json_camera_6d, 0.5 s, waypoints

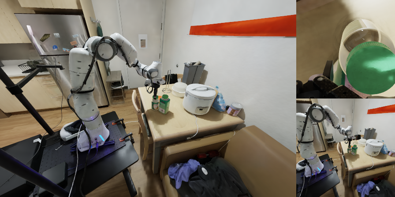R 73 -16 992, -2 84 55, 14 -54 83, 88. Camera 695, 0 -83 -56
{"arm": {"position": [0.073, -0.016, 0.992], "rotation": [-0.990, -0.092, 0.109, 0.142, -0.542, 0.829], "gripper": 0.088}}

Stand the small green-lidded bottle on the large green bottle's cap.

{"arm": {"position": [0.072, -0.014, 0.993], "rotation": [-0.990, -0.080, 0.120, 0.144, -0.557, 0.818], "gripper": 0.088}}
